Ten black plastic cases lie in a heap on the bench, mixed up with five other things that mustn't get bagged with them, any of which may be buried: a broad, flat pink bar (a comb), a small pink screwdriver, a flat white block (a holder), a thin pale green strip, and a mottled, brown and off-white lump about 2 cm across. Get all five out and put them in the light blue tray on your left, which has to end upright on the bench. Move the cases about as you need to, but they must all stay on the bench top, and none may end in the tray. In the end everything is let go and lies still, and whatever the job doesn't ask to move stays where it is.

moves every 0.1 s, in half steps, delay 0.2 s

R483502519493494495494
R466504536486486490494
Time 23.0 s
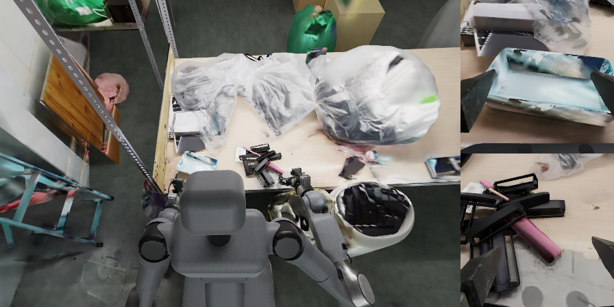C560 R570806401479559578596500526089e605759254 L437805403517527595599499483088e409781242

R453498555486480488488e580462622
R451500557486480488491e594416646
R455504554483480485487
R456506554483480483491
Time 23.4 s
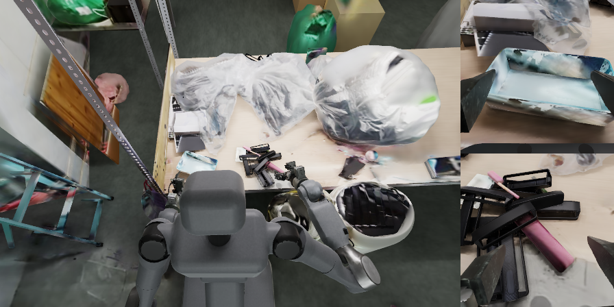C560 R562807408475567570594499535080e614755270 L437805403517527595599499483088e409781242

R459500558485480482488e535402660
R460500562485478482492e518392663
R459502566481478481488e500378677
R458502576478476477491e483356698
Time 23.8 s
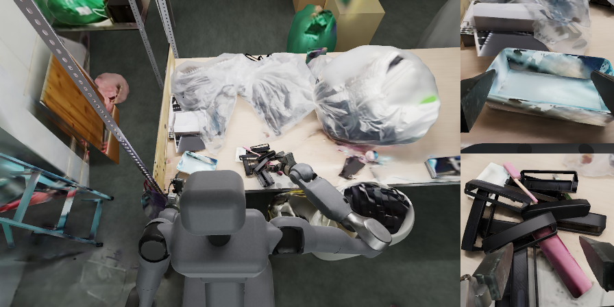C560 R552809416472576559588497547066e624739297 L437805403517527595599499483088e409781242

R460500588475474472487e459318724
R464498599472470466491e434296741
R472494612471468460487e403270752
R491486625470466454491e373250753
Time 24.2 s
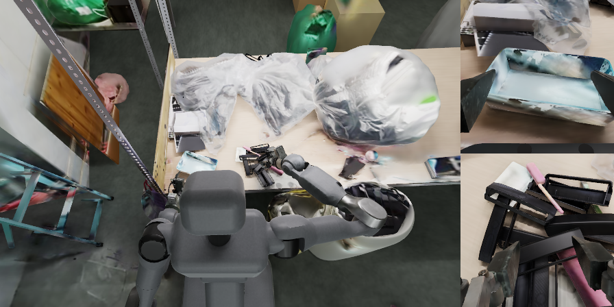C560 R542811420467579551584500554054e624734312 L437805403517527595599499483088e409781242

R511480636473468448487e340242740
R550468627483478450491e357264683
R578456612497490456494e386302615
R561456607498490464500e385356589
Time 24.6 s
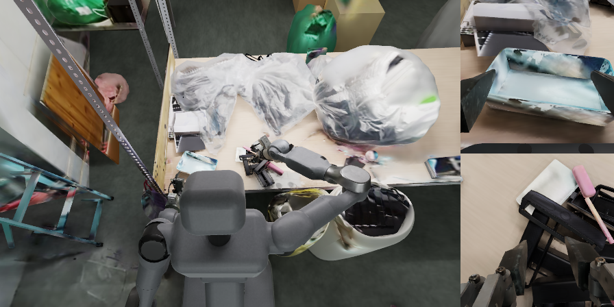C560 R524816427464588530572507569038e612717343 L437805403517527595599499483088e409781242

R529476562499492480500
R490508534492490489495
R480518528488490490495e418480553
R474516535490490490500e404476555
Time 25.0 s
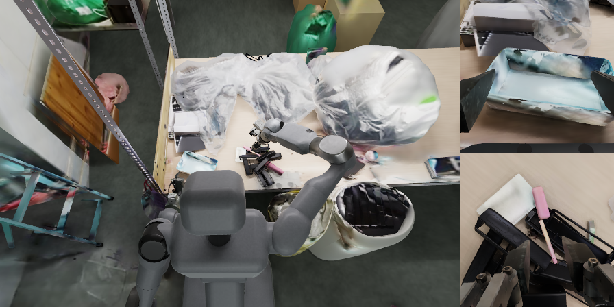C560 R530811442478595524567496575034e593693360 L437805403517527595599499483088e409781242

R492508524495494493500
R497508521497496494500
R494514515495494495500e443488524
R490516512493494495500e431484526
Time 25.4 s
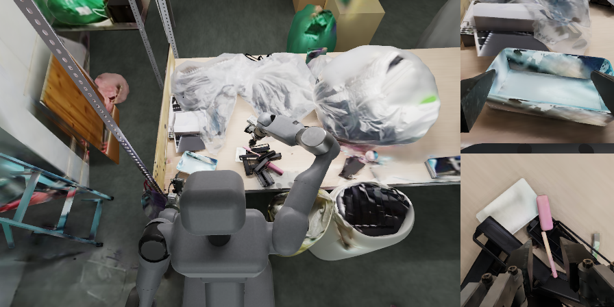C560 R526813447482597517562498579029e579690369 L437805403517527595599499483088e409781242

R500512514495496493500
R501506516497496494500
R496510511497496496500
R495512507497496496500e448494515
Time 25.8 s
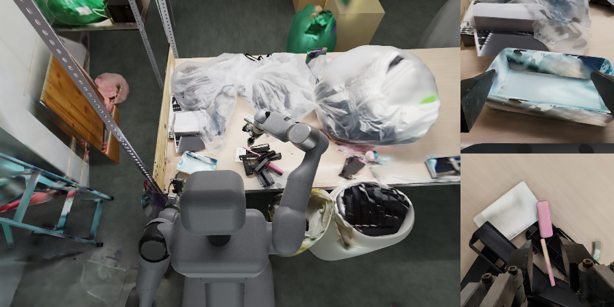C560 R523815449484598513559499581029e569689373 L437805403517527595599499483088e409781242

R495512507495496497500e442492514
R505506507499498494500
R508500509
R504502501
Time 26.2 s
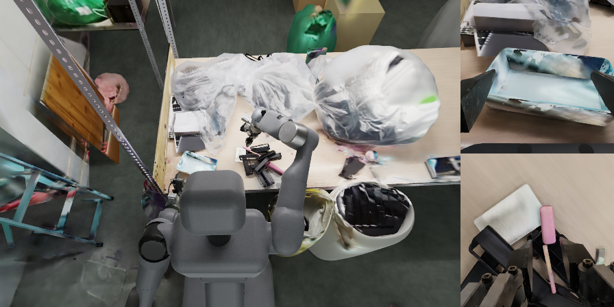C560 R522817450485598510556501583029e562689375 L437805403517527595599499483088e409781242

hold
hold
R496518503
R489534508
R487546506
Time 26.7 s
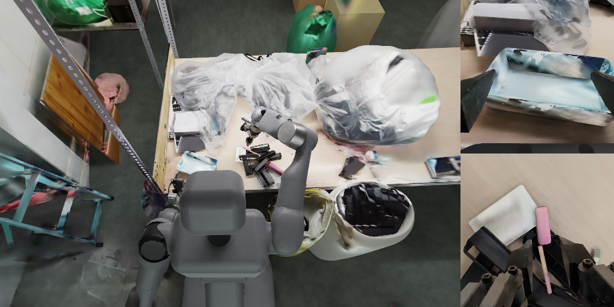C560 R522817451486598510557500582029e561689375 L437805403517527595599499483088e409781242

R487546506
R491544506
R491542506
R492534503e479524510
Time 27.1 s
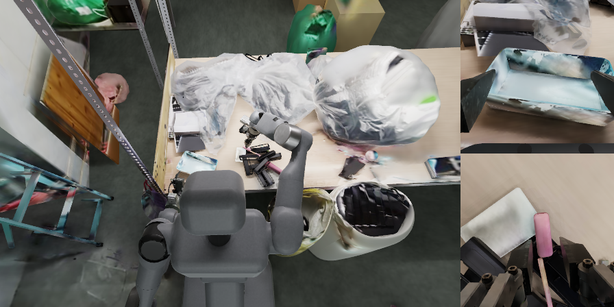C560 R521824453486598510557500582029e558694377 L437805403517527595599499483088e409781242

R494526503e481518507
R502516502500500498471
R502508500498500500471
R500502500500500500481
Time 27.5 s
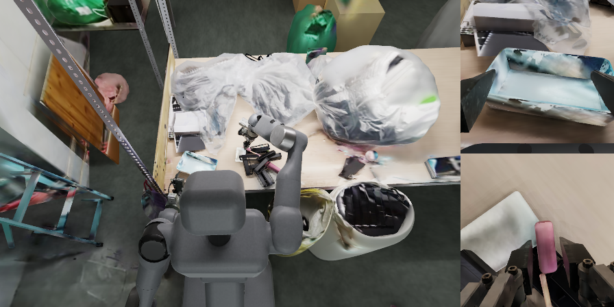C560 R519831453486598510557500582025e555699379 L437805403517527595599499483088e409781242

R502502500500500500484
R500502498500500500484
R500500498500500500484
R498480500
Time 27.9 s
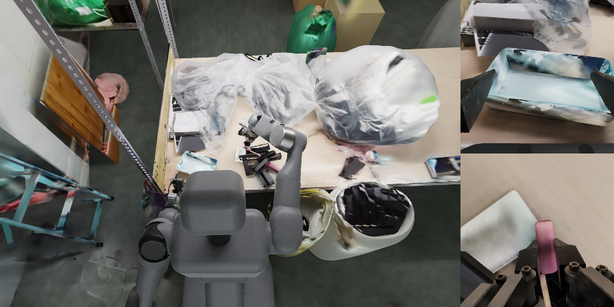C560 R519831454486598510557500582018e555699379 L437805403517527595599499483088e409781242

R496462501
R497442507
R497434507
R497456505
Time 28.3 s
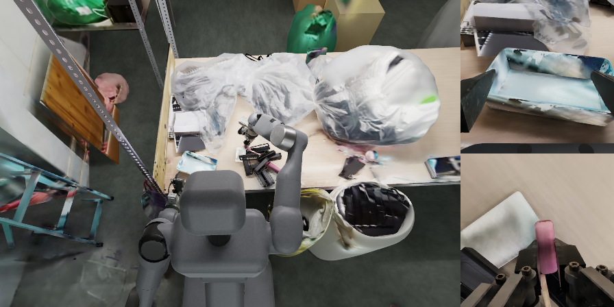C560 R519827453486599510557500582018e555697379 L437805403517527595599499483088e409781242

R499482504
hold
hold
hold
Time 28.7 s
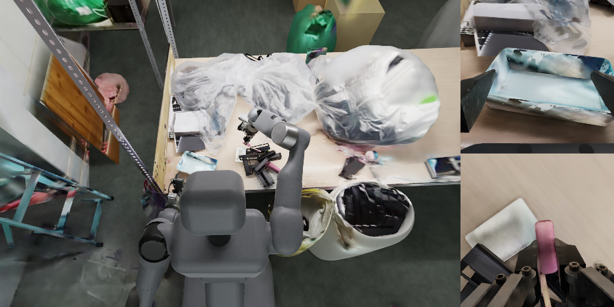C560 R518820454486598510557500582018e555691377 L437805403517527595599499483088e409780241

R482484491 L495498485
R465470484500498502490 L493494469
R446466479503494506490 L489494461
R439472476503494506490 L489492459e478456465
R434484469501496504490 L489494459e476454466
R432490471501496504490 L489494459
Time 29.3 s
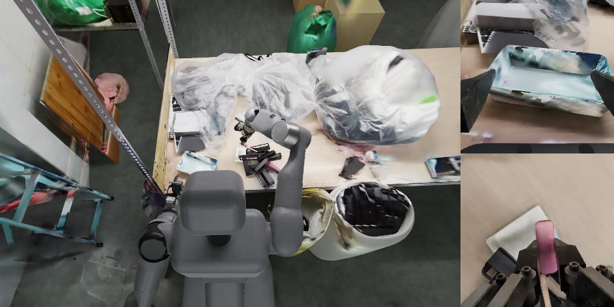C560 R512816451484598510556500583018e555688376 L436804397517527595599499483088e409776236

R430494469501494504490 L490494463
R432496469503494504490 L492494465
R432496469503496504490 L495496481
R430496467501496504490 L497500492
